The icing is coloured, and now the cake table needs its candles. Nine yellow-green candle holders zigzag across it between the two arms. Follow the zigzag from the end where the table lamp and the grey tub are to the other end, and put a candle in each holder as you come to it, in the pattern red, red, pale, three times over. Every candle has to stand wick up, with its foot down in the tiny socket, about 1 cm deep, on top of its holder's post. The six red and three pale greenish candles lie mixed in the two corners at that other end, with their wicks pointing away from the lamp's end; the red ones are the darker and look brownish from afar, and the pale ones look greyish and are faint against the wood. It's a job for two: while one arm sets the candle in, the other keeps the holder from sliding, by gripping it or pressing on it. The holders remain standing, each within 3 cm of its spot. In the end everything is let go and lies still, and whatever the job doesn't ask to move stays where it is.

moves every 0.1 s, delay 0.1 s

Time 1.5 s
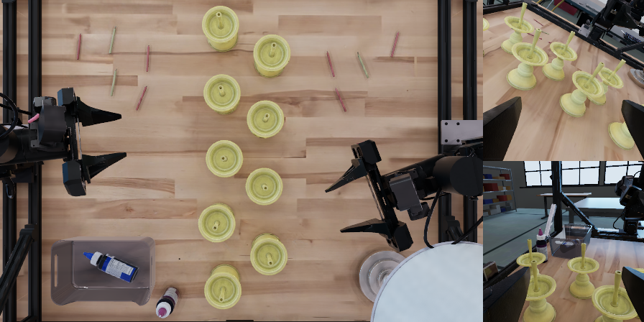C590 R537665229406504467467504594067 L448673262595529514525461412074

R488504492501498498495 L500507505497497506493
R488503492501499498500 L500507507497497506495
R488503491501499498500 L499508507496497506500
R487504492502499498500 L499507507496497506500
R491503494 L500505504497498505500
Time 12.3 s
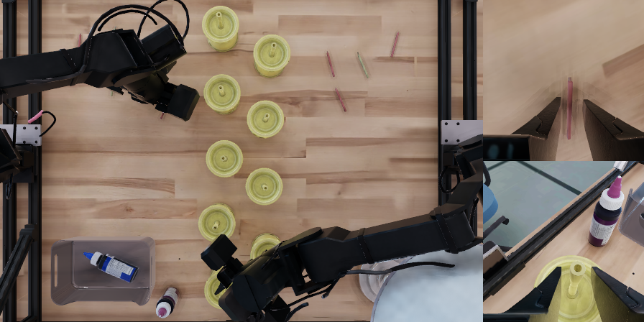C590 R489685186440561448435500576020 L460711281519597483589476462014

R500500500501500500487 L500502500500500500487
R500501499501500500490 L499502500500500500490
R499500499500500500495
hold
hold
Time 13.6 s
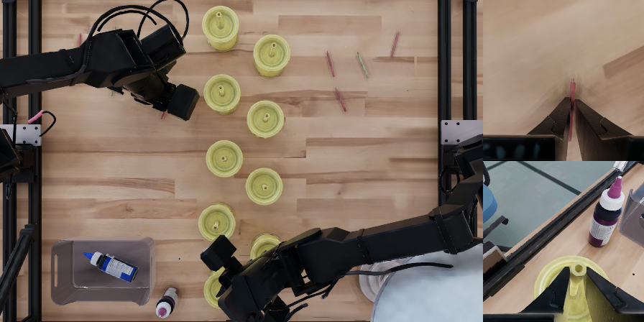C590 R489685186440561449435499576009 L460712281520597483589475462003

L501478483504504496499
L504473474507505492499
L504476467508506490499
L503481467508506491499
R500500500500500500490 L503484467507507491499
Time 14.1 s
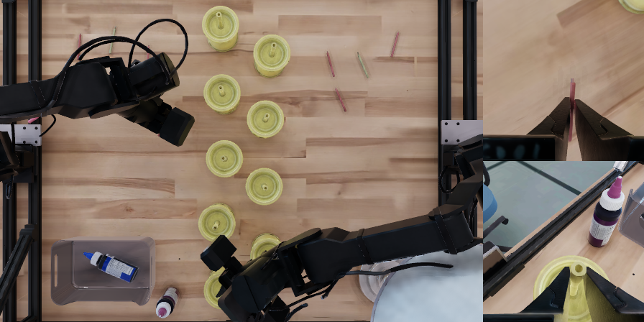C590 R489685186440561449435499576010 L461702270527596490583471453003

R500500500500500500504 L503489480505504494499
L502490480505504494499
L503486474507505492499
R500500500500500500490 L504484468508507490499
L504483468508507490499
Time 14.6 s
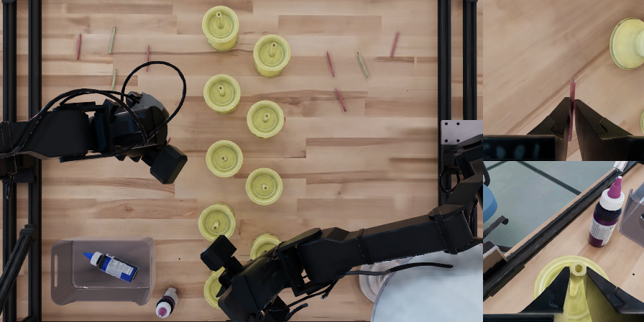C590 R489685186440561449435499576010 L462695256538592497574467442003

R500500500500500500504 L504483468508506490499
L503485470507506491499
L502486470508506491499
R500500500500500500490 L503484469509507489499
R500500500500500500504 L503485473508506490499
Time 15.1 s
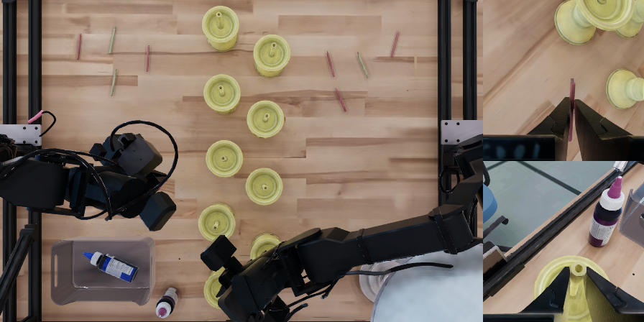C590 R489685186440561449435499576009 L464688241552585504561466429003

L503485473507506491499
L503484469508507490499
L503486474507506491499
R500500500500500500490 L504486474508506490499
L504484471509507489499
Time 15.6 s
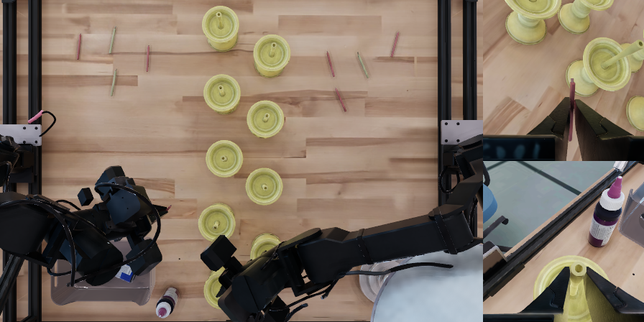C590 R489685186440561449435499576010 L465682227566575509547468418003

R500500500500500500504 L502486475507507491499
L503486477507507490499
L504485472509508489499
L502488478507506491499
L502487478507506491499
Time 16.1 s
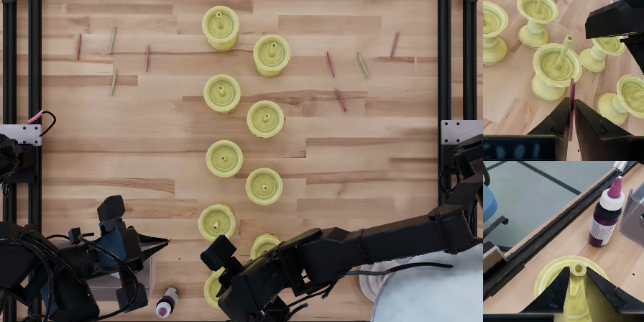C590 R489685186440561449435499576010 L467675213579561509530474408003

L503486473510507489499
L503483467512510486499
L503483469511510486499
L503485471511510486499
L503485472512510486499
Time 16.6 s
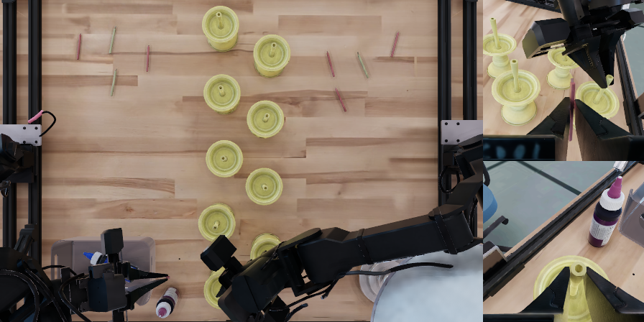C590 R489685186440561449435499576010 L469669199590542505512487402003

L505488477511509487499
L509490480510508488499
R500500500500500500490 L514494487508507490499
R500500500500500500504 L518496491507506492499
L521499495506505493499
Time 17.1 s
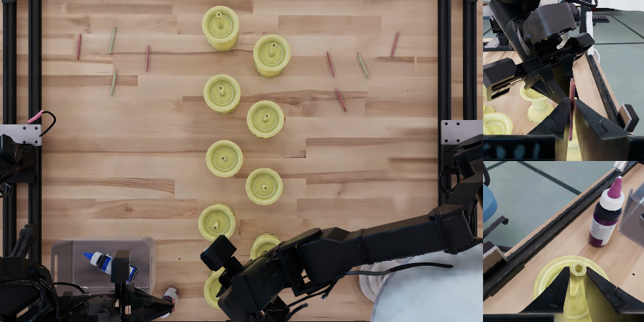C590 R489685186440561449435499576009 L473664189597523497496504400003

L521500496506505493499
L519499498506505493499
R500500500500500500490 L518499498506505493499
L516501497505504494499
R500500500500500500504 L515500498504504494499
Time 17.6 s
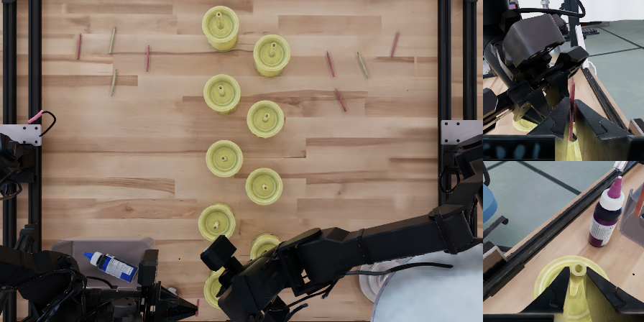C590 R489685186440561449435499576009 L483665187599514490488515402003

L509499498502502497499
L508500499501501498499
L508501499
L506500499
L505500499
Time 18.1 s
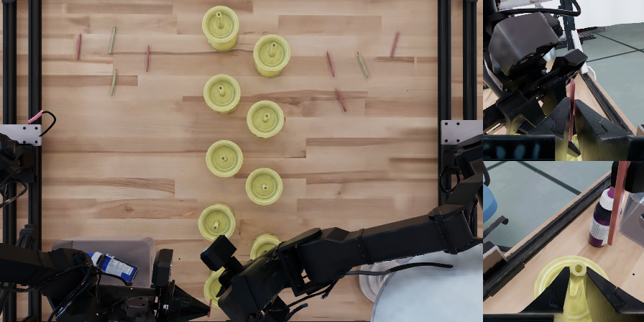C590 R489685186440561449435499576010 L487667187599510488486519403003

L505501499
L505501499
L505500499
L505499499
L504499500
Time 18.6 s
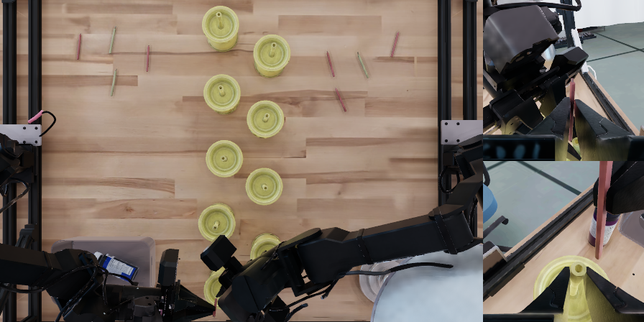C590 R489685186440561449435499576010 L490668186599510488486519403003

L503499500
L502498499
L502498499
L501497500
L501498500
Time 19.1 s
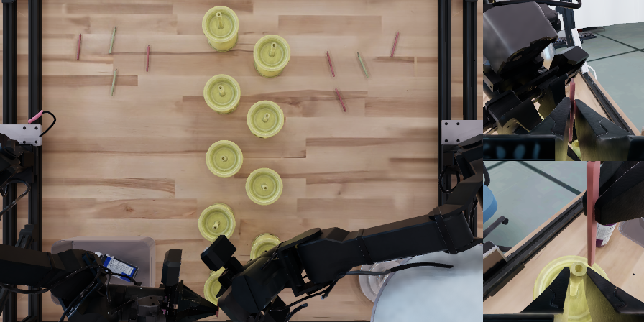C590 R489685186440561449435499576010 L491669186599510488486519403003

hold
L500497500
L500498501
hold
hold
hold
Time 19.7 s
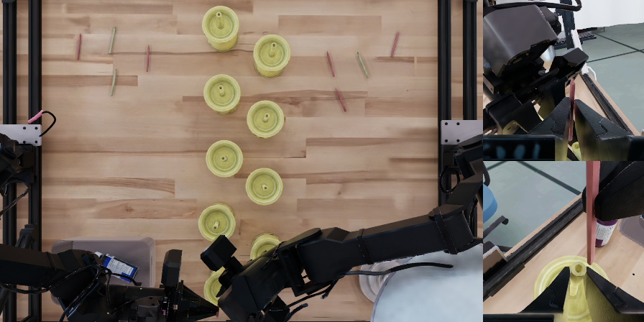C590 R489685186440561449435499576010 L491668186599510488486519403003

L501502499
L502505498
L502506498
L502505499
L501503499
L500503499
L499503499
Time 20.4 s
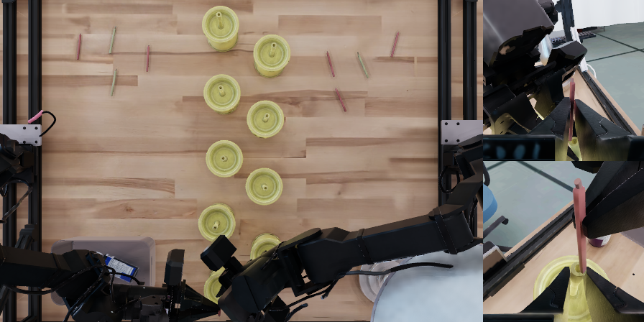C590 R489685186440561449435499576010 L491671186599510488486519403003

L499503499
L499503499
L499503500
L499504500
L498504499
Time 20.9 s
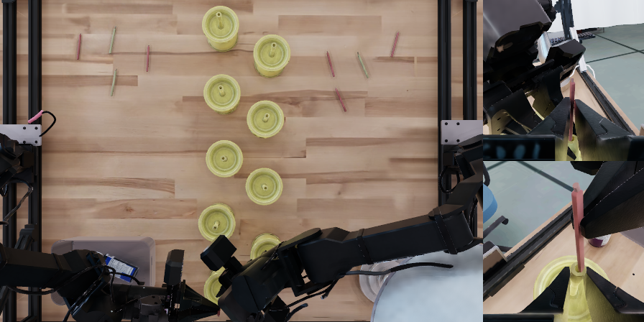C590 R489685186440561449435499576010 L491671185599509488486519403003

R500500500500500500490 L499504499
L499504498
R500500500500500500504 L499504498
L499504497
L500505498499500501499
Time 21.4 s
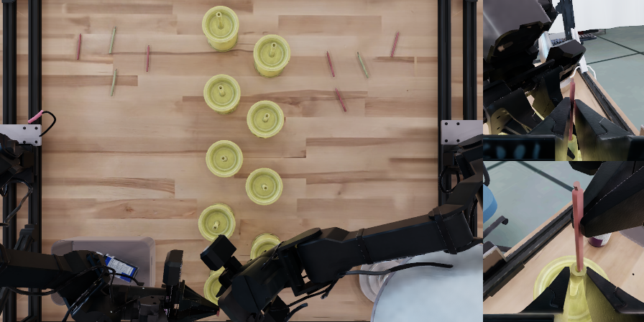C590 R489685186440561449435499576009 L491672185599509488487518403003

L501502500496500501499
L501503502493501501499
R500500500500500500490 L501505503491501501499
R500500500500500500504 L501504502495500501499
L501504502496500501499
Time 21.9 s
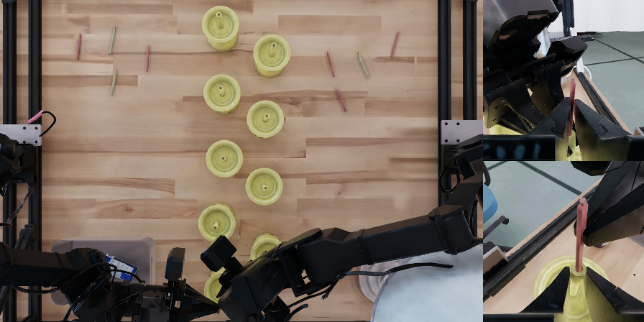C590 R489685186440561448435500576009 L491673186599508487486509401003

L501505502494500502499
L500504502496500501499
R500500501500500500490 L500505502498500501499
L500505501499500501499
R500500501500500500504 L500504501
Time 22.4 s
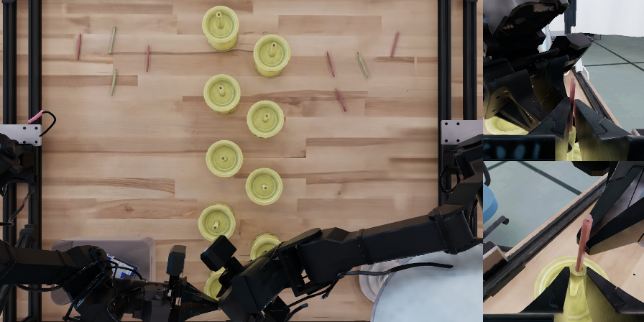C590 R489685186440561448435500576009 L491674186599508486486503401003

L500503501
L500503500
L500503500
L500503500
L500503500
L500502500
hold
L500501500500500500517
L500501500500500500517
R500500499500500500515 L500501501500500500512
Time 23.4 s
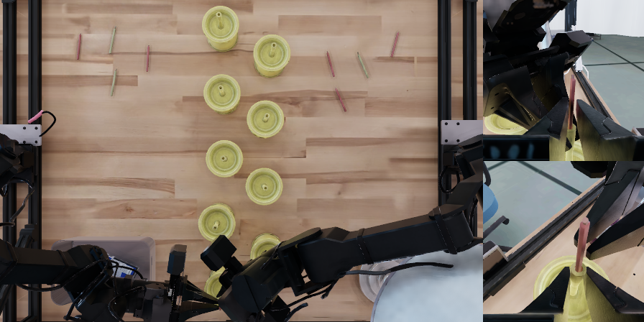C590 R489685186440561448435500576010 L491675186599510486486503401011

R500500499500500500515 L500496500
R500500499500500500511 L496495501499500500507
L493496502500501500507
R503496503500500500505 L492497505501503503505
R507493507500500500505 L494496508502504504500
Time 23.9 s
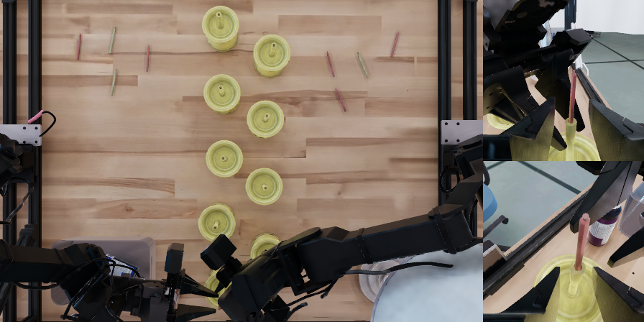C590 R489685186440561449435500576024 L490675187598511486485502401024

R508492507 L496495508501504504500
R507493509 L499498507501504504500
R508492509500501499500 L501498506501504505500
R508493510 L502499507502504505500
R508492510499501499500 L501498507501504504500
